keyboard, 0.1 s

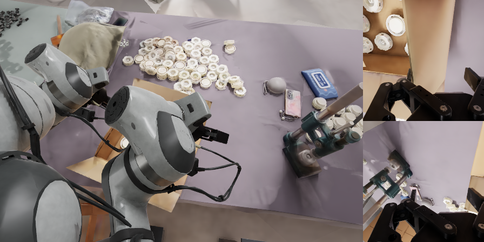R 92 532 217, 58 80 16, -77 47 43, 87. L -262 661 384, 28 96 8, -89 22 41, 88. Camera 848, 0 89 45, 100 0 0

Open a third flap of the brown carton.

R> a14 f9 w6 k2 e1 j1 L> a8 r2 w1 l3 x1
